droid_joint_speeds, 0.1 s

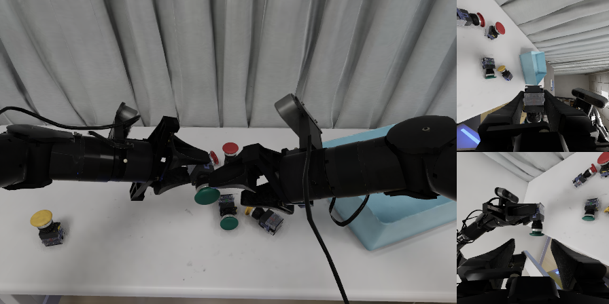R joints 18 83 -53 72 49 -33, 278 -37 246, 24 84 -49, 26 -54 -80, 68. L joints -19 96 -58 -87 45 30, 345 20 223, 34 -84 -42, 0 -45 89, 34. Camera -13 -28 569, 75 0 -67, -1 -100 0

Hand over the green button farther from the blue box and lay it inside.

[0.26, 0.24, -0.08, 0.20, -0.26, -0.09, 0.33, 0.00, 0.00, 0.00, 0.00, 0.00, 0.00, 1.00]
